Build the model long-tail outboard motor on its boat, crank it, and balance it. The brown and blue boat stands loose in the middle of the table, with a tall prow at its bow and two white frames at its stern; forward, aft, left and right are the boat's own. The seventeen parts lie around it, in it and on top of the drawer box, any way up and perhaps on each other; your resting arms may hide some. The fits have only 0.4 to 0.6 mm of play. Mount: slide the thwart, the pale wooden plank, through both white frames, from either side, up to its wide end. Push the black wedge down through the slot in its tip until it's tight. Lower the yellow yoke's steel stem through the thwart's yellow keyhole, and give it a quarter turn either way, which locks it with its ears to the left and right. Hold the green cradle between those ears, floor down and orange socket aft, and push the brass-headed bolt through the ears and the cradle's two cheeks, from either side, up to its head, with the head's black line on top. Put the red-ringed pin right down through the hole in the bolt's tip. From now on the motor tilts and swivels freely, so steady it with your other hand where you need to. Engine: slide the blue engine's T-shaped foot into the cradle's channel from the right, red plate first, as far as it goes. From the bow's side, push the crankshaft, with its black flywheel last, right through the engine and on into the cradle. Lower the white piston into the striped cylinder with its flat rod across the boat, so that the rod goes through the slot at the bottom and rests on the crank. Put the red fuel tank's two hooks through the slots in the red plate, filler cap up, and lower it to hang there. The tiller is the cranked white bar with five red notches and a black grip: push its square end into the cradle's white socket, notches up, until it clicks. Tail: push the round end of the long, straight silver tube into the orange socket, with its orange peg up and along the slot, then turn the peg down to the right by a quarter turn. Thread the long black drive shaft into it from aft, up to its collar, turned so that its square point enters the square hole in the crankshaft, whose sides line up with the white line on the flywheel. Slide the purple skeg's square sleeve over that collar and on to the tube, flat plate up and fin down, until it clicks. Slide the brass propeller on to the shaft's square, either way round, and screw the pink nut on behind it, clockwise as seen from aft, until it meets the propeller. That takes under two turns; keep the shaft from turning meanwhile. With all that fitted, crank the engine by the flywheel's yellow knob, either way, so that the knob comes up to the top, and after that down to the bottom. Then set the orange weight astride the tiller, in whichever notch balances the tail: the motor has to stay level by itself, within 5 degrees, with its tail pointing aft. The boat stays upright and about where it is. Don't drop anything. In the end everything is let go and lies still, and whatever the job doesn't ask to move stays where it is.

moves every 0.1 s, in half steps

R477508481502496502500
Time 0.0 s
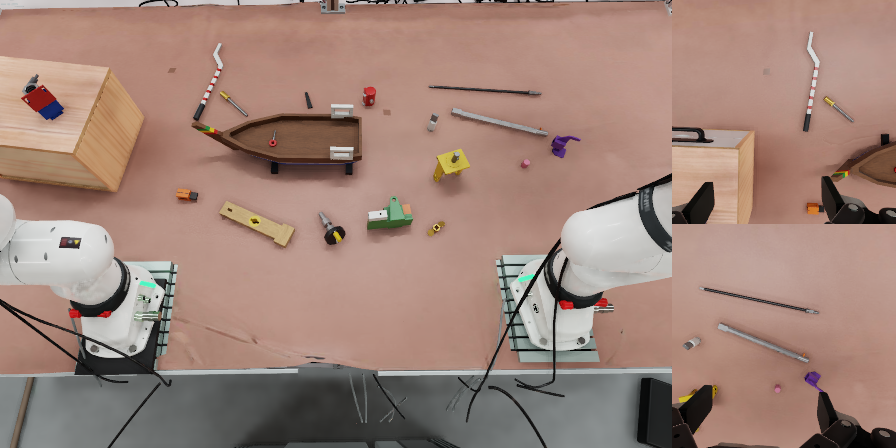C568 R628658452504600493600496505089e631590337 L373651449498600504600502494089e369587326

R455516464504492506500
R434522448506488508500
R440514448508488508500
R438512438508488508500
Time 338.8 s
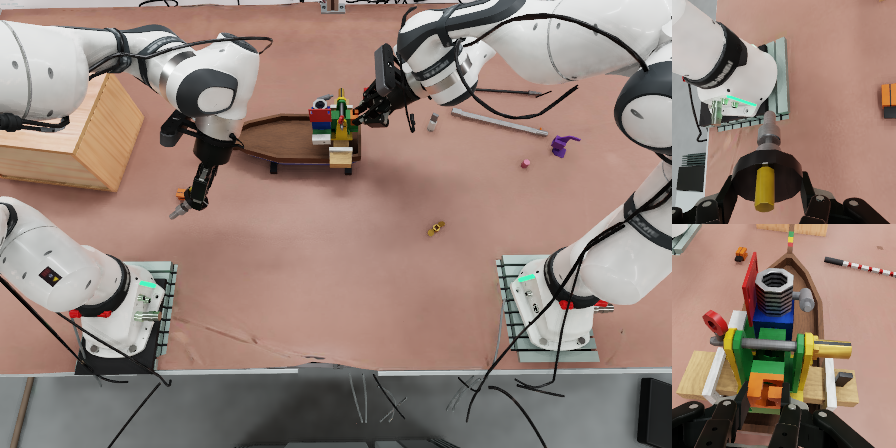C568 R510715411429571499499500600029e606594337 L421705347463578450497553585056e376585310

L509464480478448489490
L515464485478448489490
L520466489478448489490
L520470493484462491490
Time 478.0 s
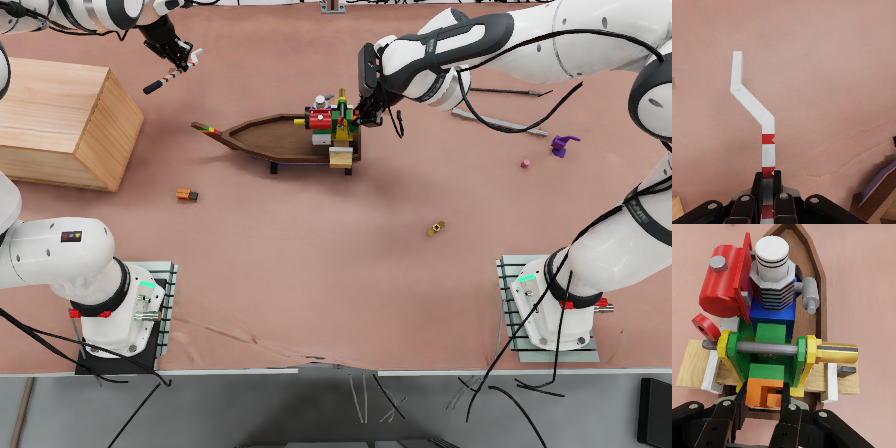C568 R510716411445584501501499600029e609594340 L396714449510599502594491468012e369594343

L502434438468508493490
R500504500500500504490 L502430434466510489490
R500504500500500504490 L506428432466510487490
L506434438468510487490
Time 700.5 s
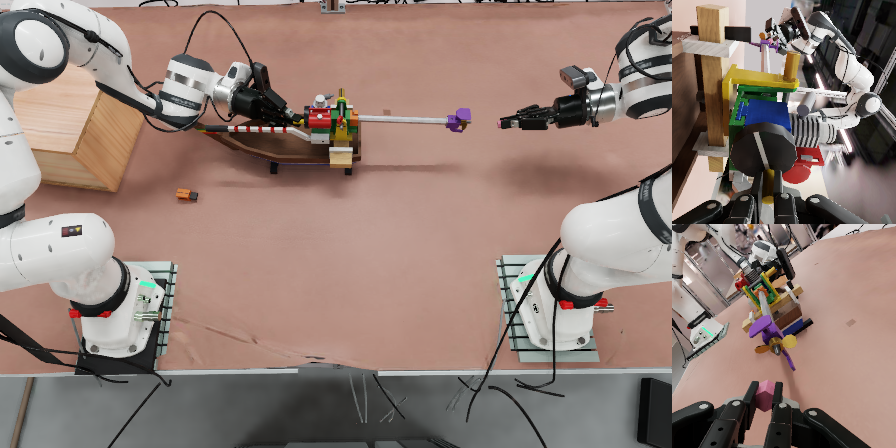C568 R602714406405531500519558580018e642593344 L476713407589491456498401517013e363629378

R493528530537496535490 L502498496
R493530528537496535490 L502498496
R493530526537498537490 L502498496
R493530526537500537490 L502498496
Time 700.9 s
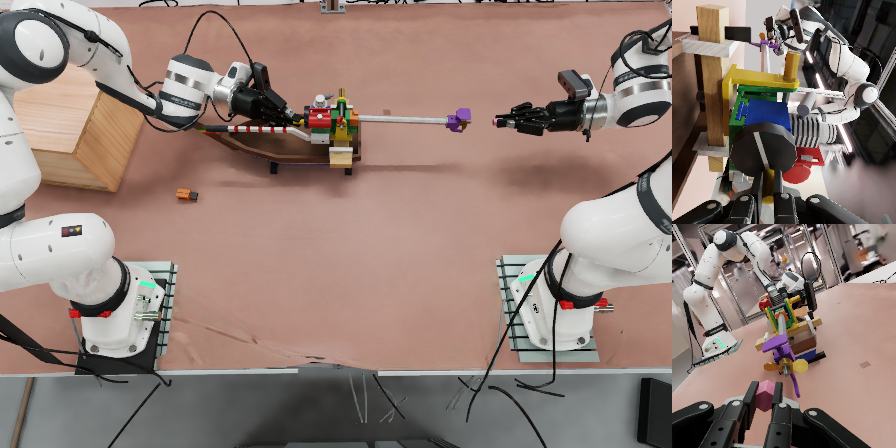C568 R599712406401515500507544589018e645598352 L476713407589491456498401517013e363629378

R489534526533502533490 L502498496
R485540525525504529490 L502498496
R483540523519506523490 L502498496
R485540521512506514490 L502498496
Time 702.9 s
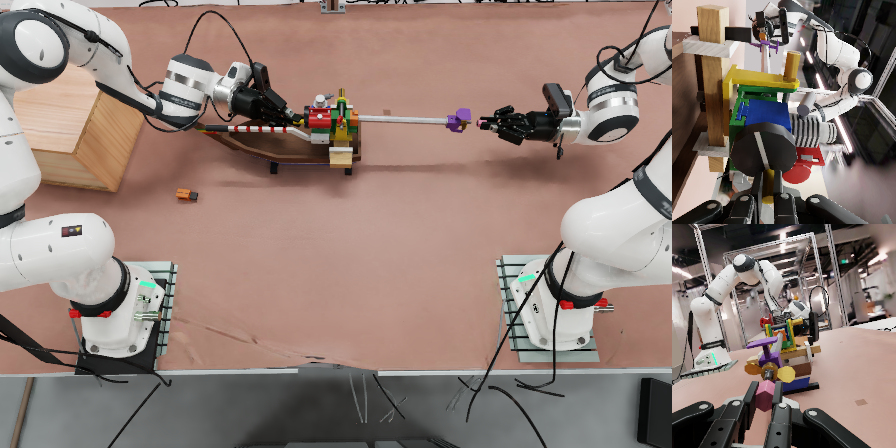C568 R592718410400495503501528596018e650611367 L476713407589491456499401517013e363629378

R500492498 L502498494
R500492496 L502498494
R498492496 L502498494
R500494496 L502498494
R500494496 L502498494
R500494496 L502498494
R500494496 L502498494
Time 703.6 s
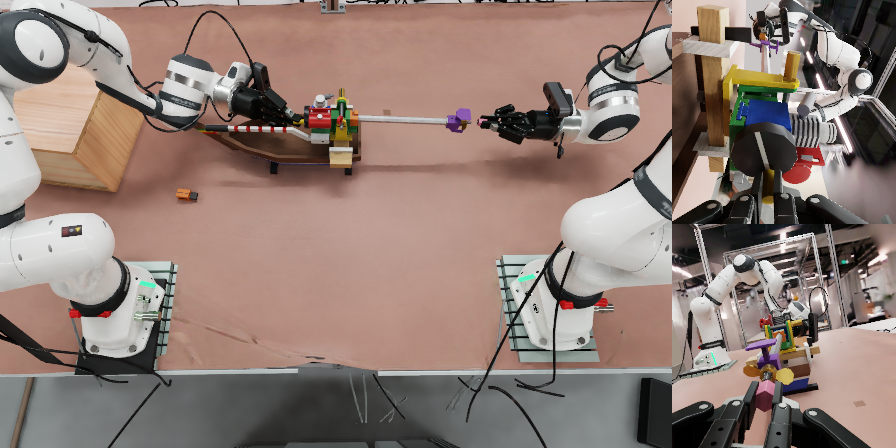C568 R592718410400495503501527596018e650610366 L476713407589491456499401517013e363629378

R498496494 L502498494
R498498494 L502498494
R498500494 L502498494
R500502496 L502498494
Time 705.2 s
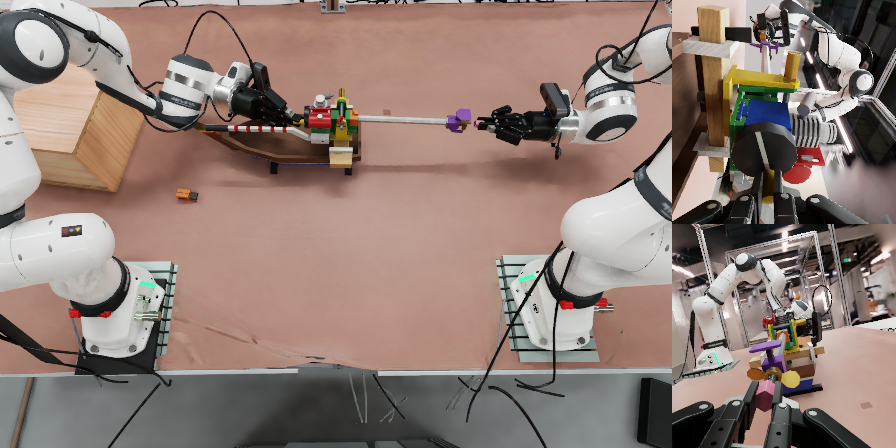C568 R590717409400495502500527596018e649609366 L476713407589491456499401517013e363629378

R488500506 L502498494
R490500506 L502498494
R492500508 L502498494
R492500508 L502498494
R492500508 L502498494
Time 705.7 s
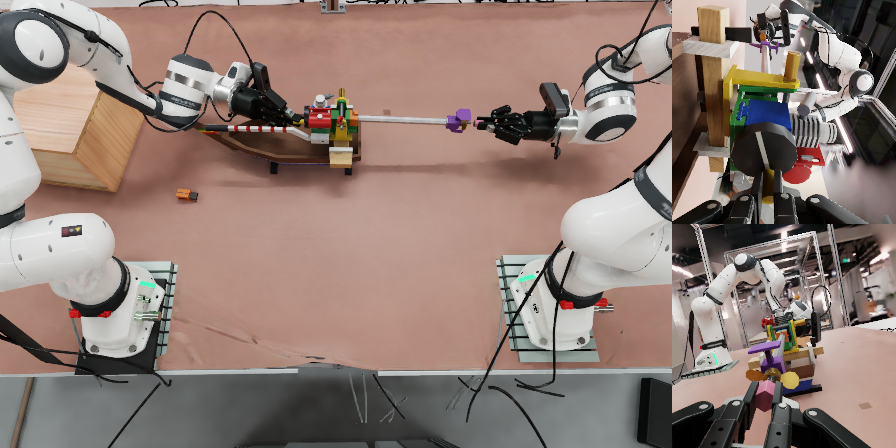C568 R589717409400495502500527596018e649609366 L476713407589491456499401517013e363629378

R492500506 L502498494
R494500502 L502498494
L502498494
L502498494
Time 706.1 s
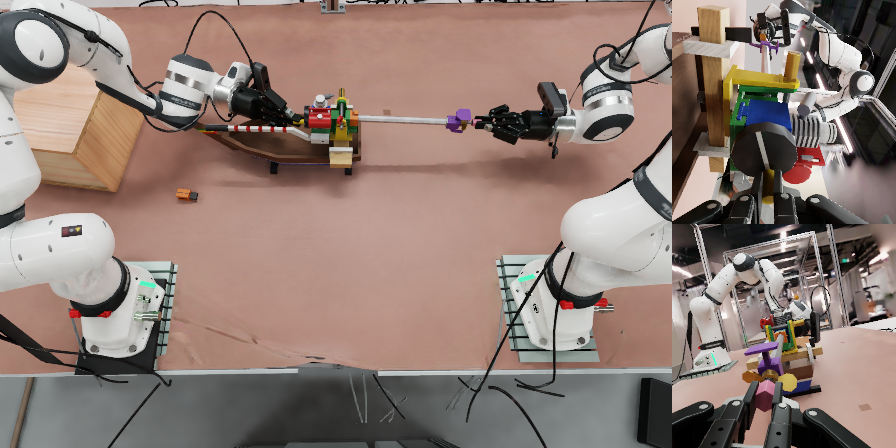C568 R588717410400495502501527596018e648609366 L476713407589491456499401517013e363629378

L502498494
L502498494
L502498494
L502498494
R502500500 L502498494
R500500500 L502498494
L502498494
R496500500 L502498494
R496500500 L502498494
R494500500 L502498494
R494500500 L502498494
R492500498 L502498494
R494500498 L502498494
R494500500 L502498494
R496500500 L502498494
R496500500 L502498494
R496500500 L502498494
L502498494
L502498494
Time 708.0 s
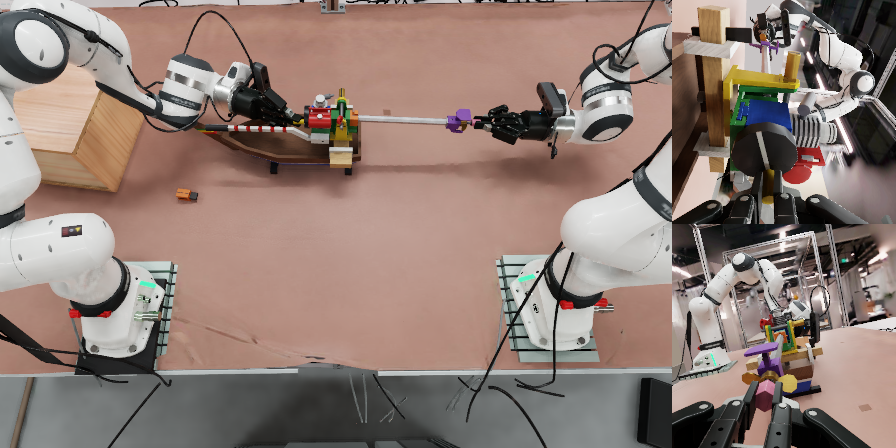C568 R587717409400495503501528596018e648609366 L476713407589491456499401517013e363629378

L502498494
L502498494
L502498494
L502498494
L502498494
L502498494
R500500500466498497490 L502498494
R500500500430496494490 L502498494
R500498500404494497490 L502498494
R500496500392494498490 L502498494
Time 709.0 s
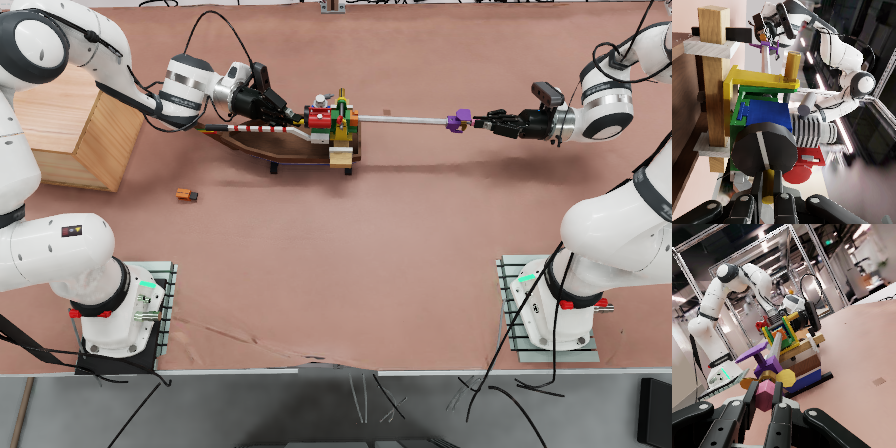C568 R587718410400497502501552585018e647608365 L476713407589491456499401517013e363629378

R500500498388494500490 L502496494
R500502496388494502490 L502496494
R500502496388492504490 L502496494
R502504498386492504490 L502496494
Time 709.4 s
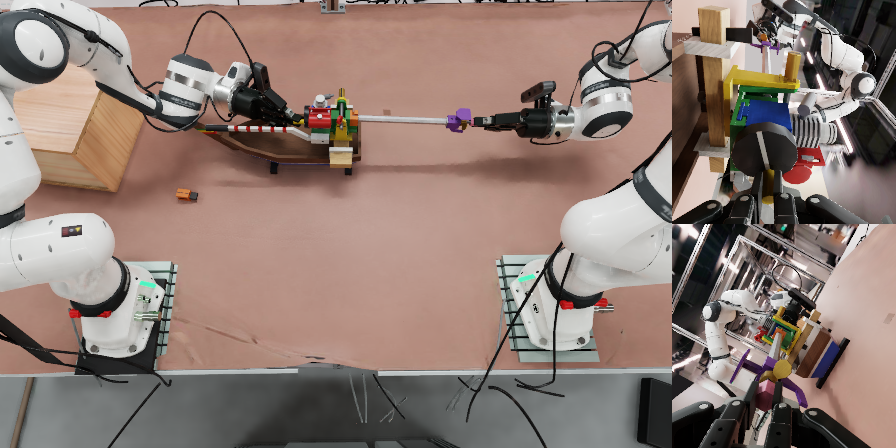C568 R586717410400499501499594535018e647608365 L476713407589491456499401517013e363629378

R502504498386492504490 L502496494
R504504500386494506490 L502496494
R506504500386494508490 L502496494
R506504502386494508490 L502496494
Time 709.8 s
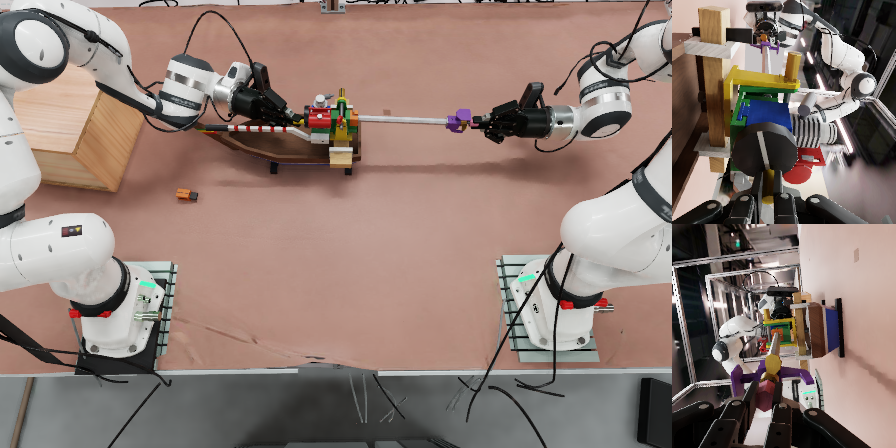C568 R586717409400499501499599483018e646608365 L476713407589491456499401516013e362629378

R506506502386494510490 L502496494
R506506502384494510490 L502496494
R504508502384496510490 L502496494
R504508502384496510490 L502496494
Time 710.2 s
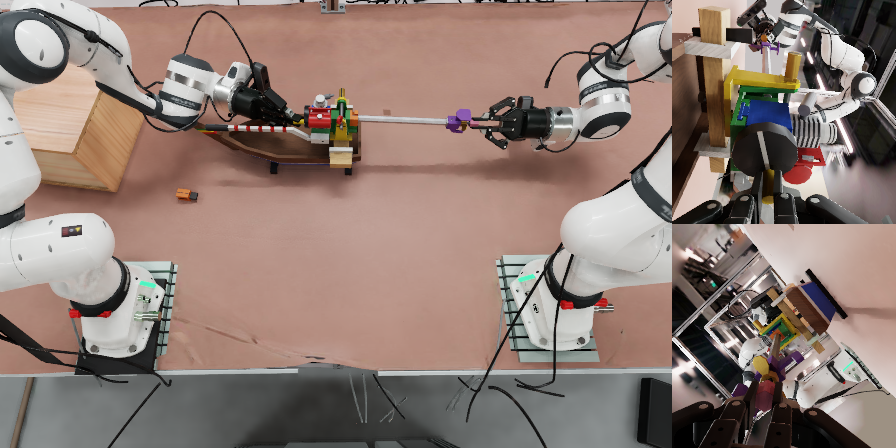C568 R586717409400498500499571430018e646608366 L476713407589492456499401516013e362629378

R504506502384496512490 L502496494
R504506500384496512490 L502496494
R504506500386496510490 L502496494
R504506498386496510490 L502496494
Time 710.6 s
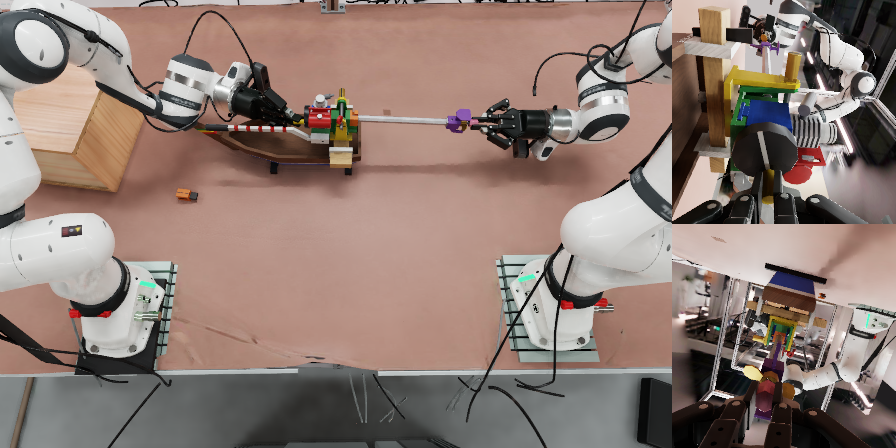C568 R586717409400497501499519402018e645609367 L476713407589492456499401516013e362629378

R504504498384496510490 L502496494
R504504498384498510490 L502496494
R504504498384498510490 L502496494
R504502496384498510490 L502496494
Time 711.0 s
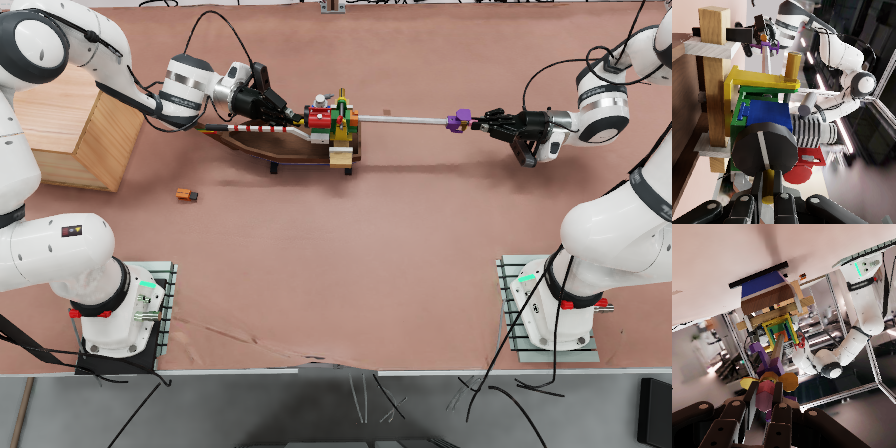C568 R585718409400496502500453412018e645609367 L476713407589492456499401516013e362629378

R504502496384496508490 L502496494
R504500496384496508490 L502496494
R504500498386496508490 L502496494
R504498498386496506490 L502496494
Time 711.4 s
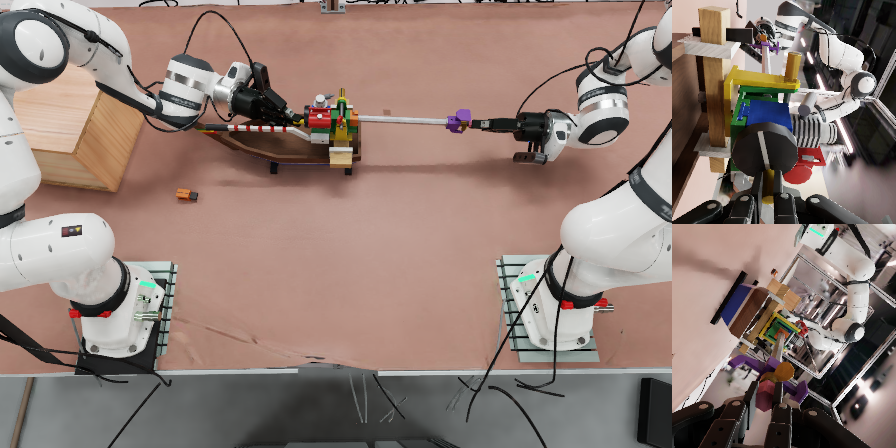C568 R585718409400495503502415448018e644609367 L476713407589492456499401516013e362629378

R504498498386496506490 L502496494
R504496498384496504490 L502496494
R504496498384496504490 L502496494
R504496498384496504490 L502496494
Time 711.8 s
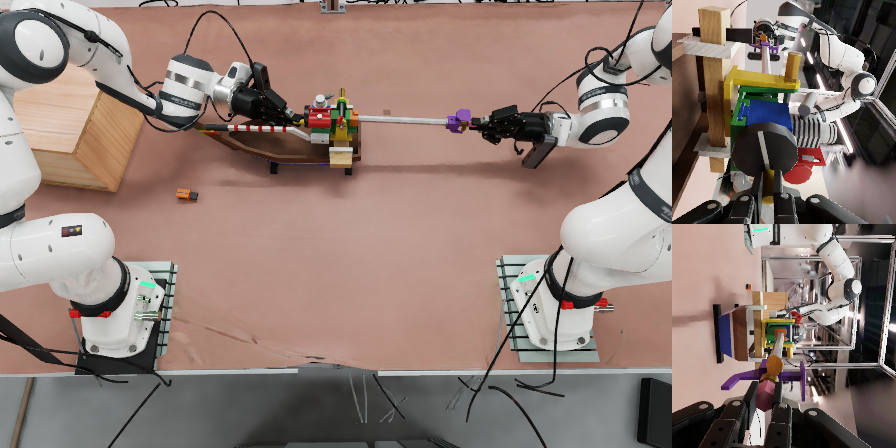C568 R585718409400495504505400506018e643609366 L476713407589491456499401516013e362629378

R504496498386496502490 L502496494
R504496498386496502490 L502496494
R504498498386496502490 L502496494
R504498500386496502490 L502496494
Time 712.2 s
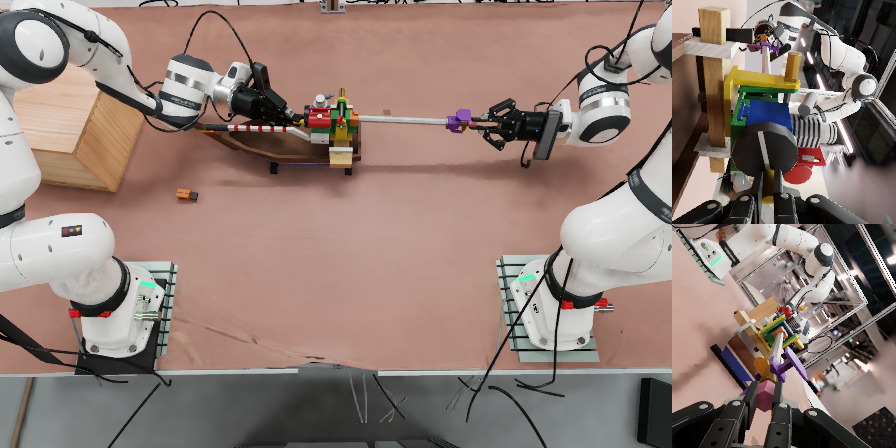C568 R585717409400496504505422562018e642608366 L476713407589492456499401516013e362629378

R504498500420498501490 L502496494
R504498500454500500490 L502496494
R504500498480500499490 L502496494
R506500498490500500490 L502496494
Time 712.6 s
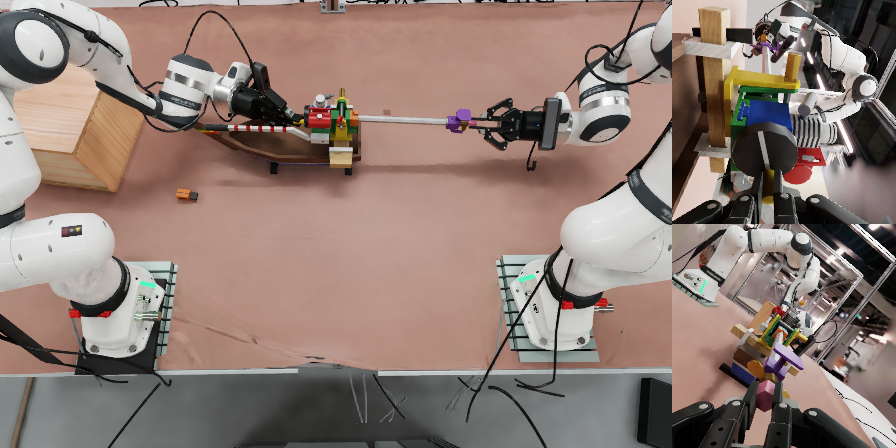C568 R585717409400497504505446584018e642607365 L476713407589492456499401516013e362629378

R506500500 L502496492
R506500500 L502496492
R504498500 L502496492
L502496492
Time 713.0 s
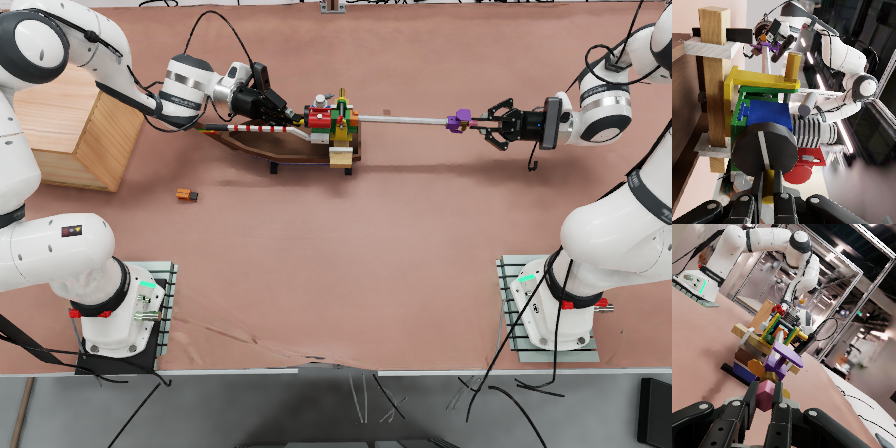C568 R585717409400498504505448585018e642607365 L476713407589492456499401516013e362629378

L502496492
L502496492
L502496492
L502496492
L502496492
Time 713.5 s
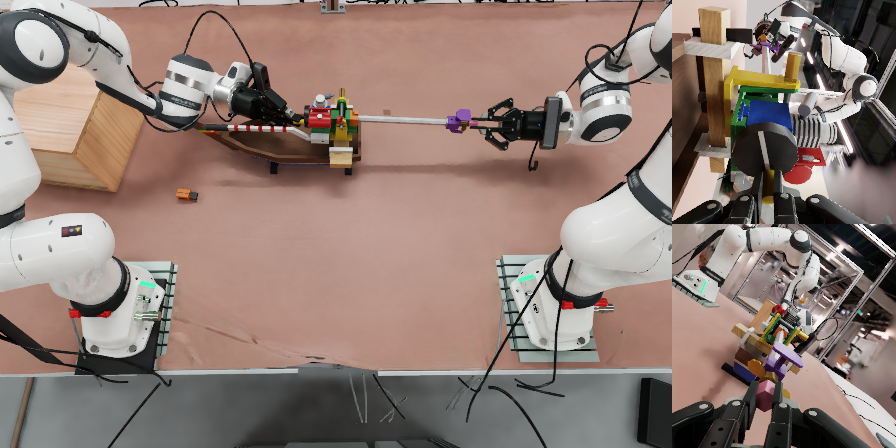C568 R585717409400498504505448585018e641607365 L476713407589492456499401516013e362629378

R500498498502500502524 L502496492
R500498498502500502524 L502496492
R500498500502500500524 L502496492
R502500500502500500516 L502496492
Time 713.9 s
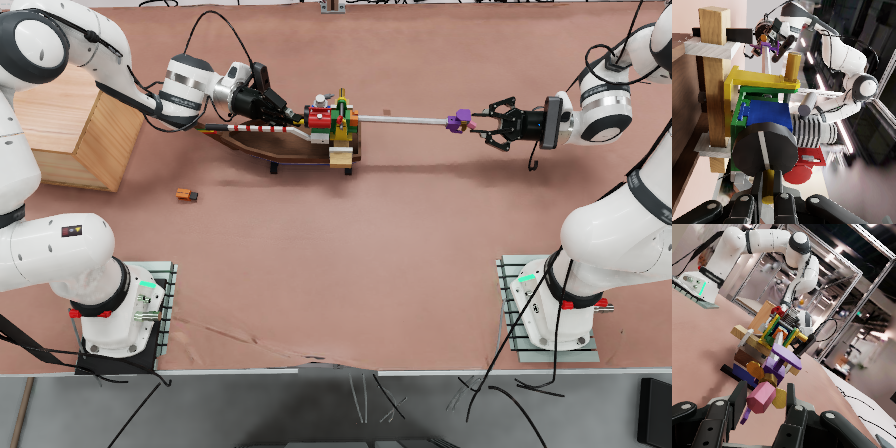C568 R585717409400497504505448585040e641607365 L476713407589492456499401516013e362629378

L502496492
L502496492
L502496492
L502496492
L502496492
L502496492
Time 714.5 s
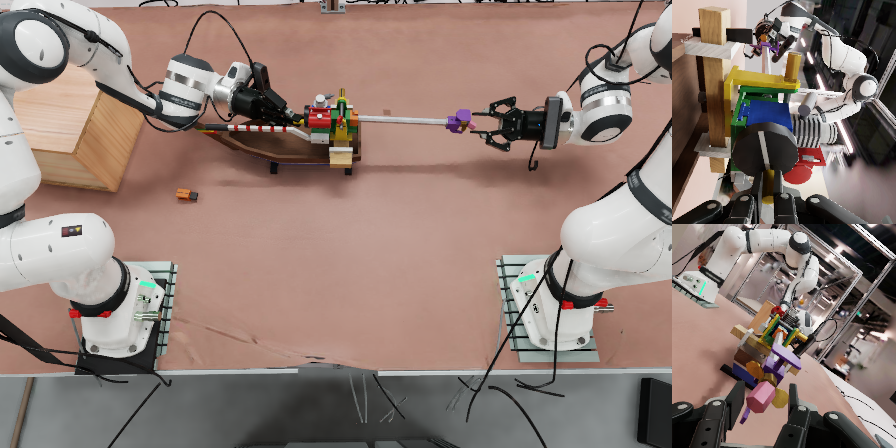C568 R585717409400497504505447585042e641607365 L476713407589492456499401516013e362629378

L502496492
L502496492
R500502500530500499500 L502496492
R498502500562502498500 L502496492
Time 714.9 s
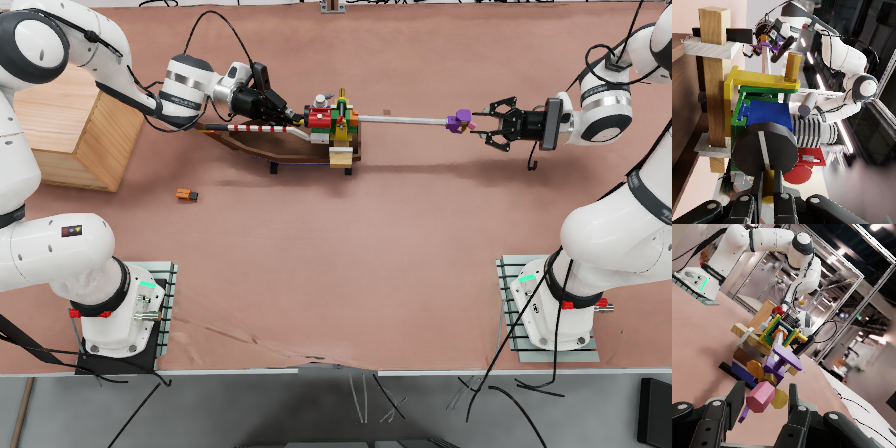C568 R585717409400497504505440580042e642607365 L476713407589492456499401516013e362629378

R498502498588502497500 L502496492
R498504498602504498500 L502496492
R498504498608504498500 L502496492
R498504498612506498500 L502496492
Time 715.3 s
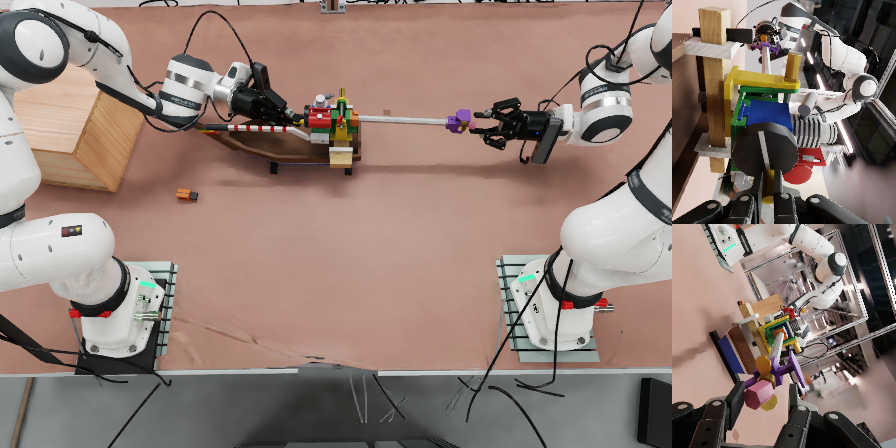C568 R585717409400497504504411545042e642607365 L476713407589492456499401516013e362629378

R498504500612506498500 L502496492
R498506500612506498500 L502496492
R496508500612504498500 L502496492
R496510500614504498500 L502496492
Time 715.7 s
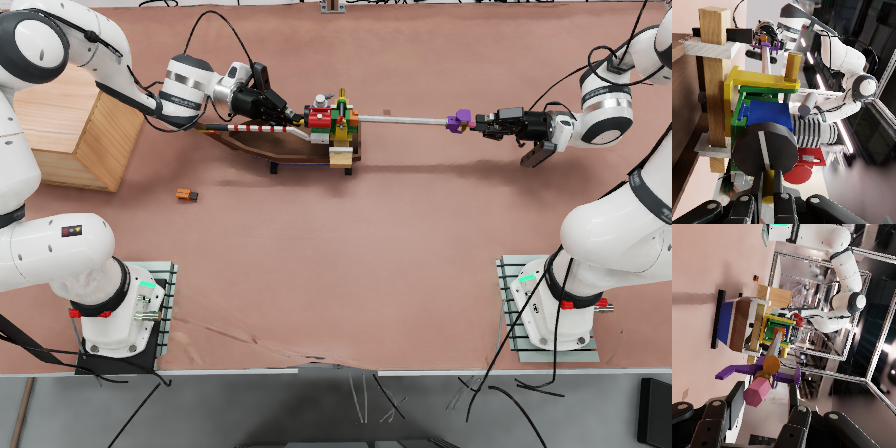C568 R586716409400496505503403477042e643607365 L476713407589492456499401516013e362629378

R496512500614504498500 L502496492
R496514500612504498500 L502496492
R496516500612502498500 L502496492
R498518500612502498500 L502496492
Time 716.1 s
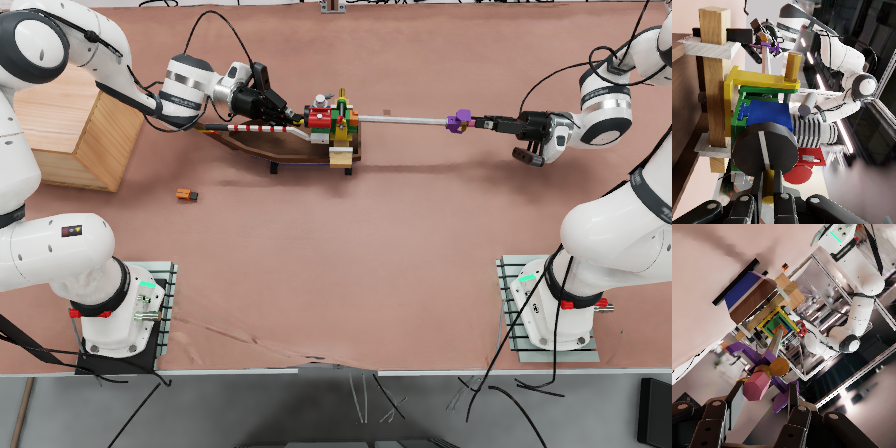C568 R585715409400495505500434425042e644607365 L476713407589492456499401516013e362629378

R498518502612502498500 L502496492
R500520502612500498500 L502496492
R500520502614500498500 L502496492
R500520502614498496500 L502496492
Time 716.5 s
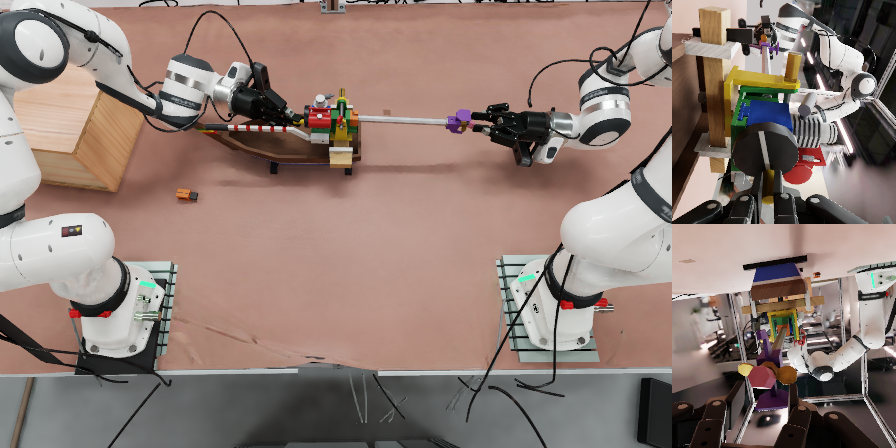C568 R585715409400494506496481402042e645608365 L476713407589492456499401516013e362629378

R500520502614498496500 L502496492
R500520502614498496500 L502496492
R500522502614498496500 L502496492
R500522502614498496500 L502496492
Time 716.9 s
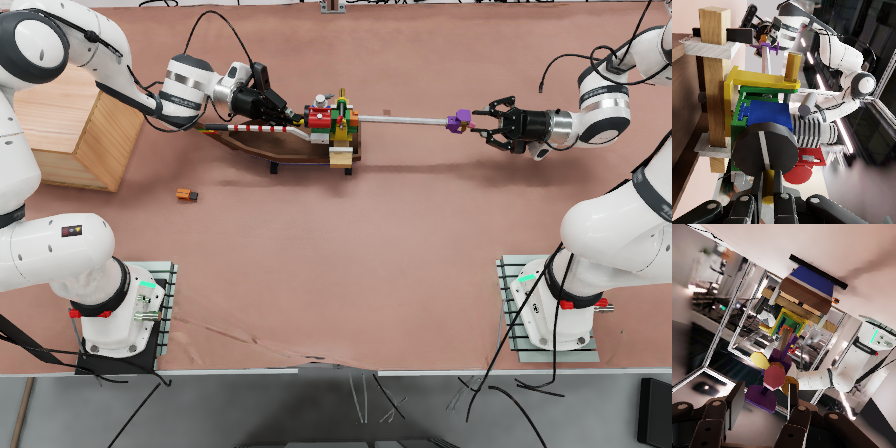C568 R585715409400493504493548413042e647608365 L476713407589492456499401516013e362629378

R502522502614498494500 L502496492
R502522502614498494500 L502496492
R502520502614498494500 L502496492
R500518502614498496500 L502496492
